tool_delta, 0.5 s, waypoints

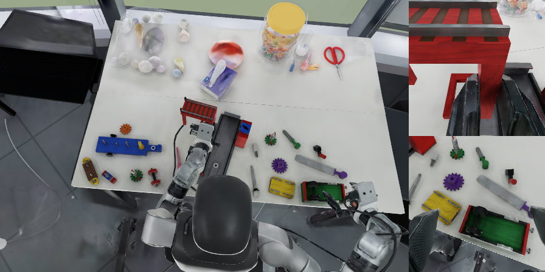R 414 808 171, -24 61 75, 96 1 30, 86. L 39 897 425, 29 26 92, 95 0 -30, 14. Camera 993, 2 92 39, 100 -2 0

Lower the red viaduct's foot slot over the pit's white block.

R500500500500500500500 L491507502498499500486
